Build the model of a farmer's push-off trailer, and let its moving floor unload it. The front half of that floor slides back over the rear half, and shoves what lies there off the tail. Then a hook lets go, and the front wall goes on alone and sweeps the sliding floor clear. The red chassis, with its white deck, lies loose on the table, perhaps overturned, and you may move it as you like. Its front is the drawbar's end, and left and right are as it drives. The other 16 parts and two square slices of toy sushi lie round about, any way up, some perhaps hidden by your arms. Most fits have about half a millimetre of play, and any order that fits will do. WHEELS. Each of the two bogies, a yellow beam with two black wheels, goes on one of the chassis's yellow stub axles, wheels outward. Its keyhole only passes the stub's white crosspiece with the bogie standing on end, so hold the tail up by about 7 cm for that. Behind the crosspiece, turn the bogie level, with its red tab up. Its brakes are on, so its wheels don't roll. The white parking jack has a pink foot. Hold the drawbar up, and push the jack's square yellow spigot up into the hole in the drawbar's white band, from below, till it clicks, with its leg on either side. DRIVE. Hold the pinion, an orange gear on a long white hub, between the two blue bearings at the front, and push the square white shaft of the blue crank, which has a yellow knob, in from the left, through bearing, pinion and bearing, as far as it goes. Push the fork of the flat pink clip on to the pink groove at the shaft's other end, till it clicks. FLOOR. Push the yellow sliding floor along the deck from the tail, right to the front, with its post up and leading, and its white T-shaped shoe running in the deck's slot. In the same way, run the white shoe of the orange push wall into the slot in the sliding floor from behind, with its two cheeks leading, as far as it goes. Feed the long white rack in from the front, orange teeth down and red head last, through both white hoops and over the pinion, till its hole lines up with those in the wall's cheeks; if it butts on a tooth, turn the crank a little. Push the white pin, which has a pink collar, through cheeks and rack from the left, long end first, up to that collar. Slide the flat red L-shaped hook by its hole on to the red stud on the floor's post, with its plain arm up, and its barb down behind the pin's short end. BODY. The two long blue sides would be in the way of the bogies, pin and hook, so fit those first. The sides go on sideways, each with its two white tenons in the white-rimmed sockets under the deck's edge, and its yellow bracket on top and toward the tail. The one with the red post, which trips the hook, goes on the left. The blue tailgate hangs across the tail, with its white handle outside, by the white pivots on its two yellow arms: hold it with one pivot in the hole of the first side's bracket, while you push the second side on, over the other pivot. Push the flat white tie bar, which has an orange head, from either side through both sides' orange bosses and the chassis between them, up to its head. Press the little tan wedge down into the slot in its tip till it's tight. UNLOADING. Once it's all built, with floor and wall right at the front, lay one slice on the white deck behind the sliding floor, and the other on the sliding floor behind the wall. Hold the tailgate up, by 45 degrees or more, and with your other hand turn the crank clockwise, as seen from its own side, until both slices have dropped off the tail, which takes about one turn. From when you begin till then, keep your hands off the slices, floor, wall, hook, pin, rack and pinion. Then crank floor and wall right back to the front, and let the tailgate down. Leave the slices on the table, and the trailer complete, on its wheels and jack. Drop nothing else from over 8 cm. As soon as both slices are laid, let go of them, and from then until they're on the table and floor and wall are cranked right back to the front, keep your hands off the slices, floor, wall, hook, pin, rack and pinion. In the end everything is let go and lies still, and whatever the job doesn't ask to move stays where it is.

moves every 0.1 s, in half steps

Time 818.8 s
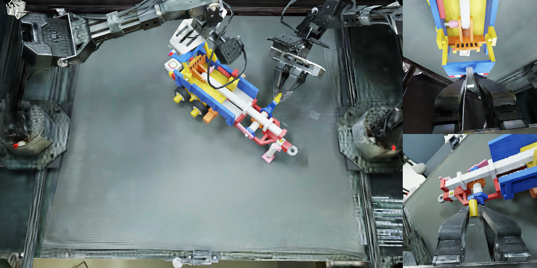C569 R550723359456547424433539563012 L491701387481597514435498424011

R519508484 L499506503498500497500
R520510483 L499504503497500495500
R519510484 L499504503
R519510484 L499504503
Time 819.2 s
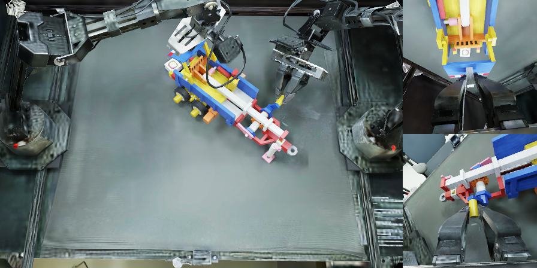C569 R551724358456547423433540563012 L491701387483598513435499424011

R520512486
R519512484 L501504502
R517514485
R517516485
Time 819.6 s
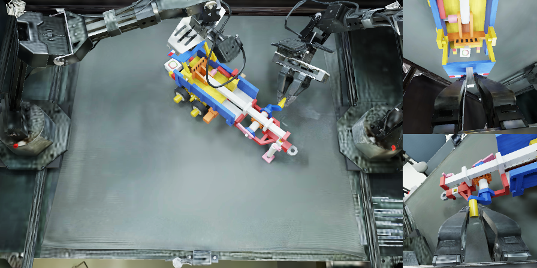C569 R553726357457547423433540562012 L491701387483598513435499424011

R514514489
R513514487
R513516487
R513516490
